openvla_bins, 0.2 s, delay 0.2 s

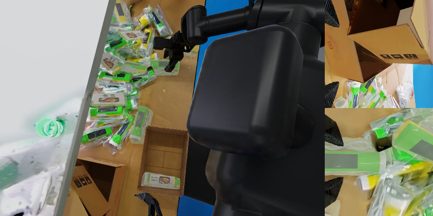R 15 -234 1111, -34 22 91, -4 -97 22, 61. L -130 347 746, -72 -24 65, 46 -87 18, 95. Camera 1065, 0 -23 -97

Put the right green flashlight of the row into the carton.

128 129 131 128 129 129 71 128 128 128 128 128 128 255
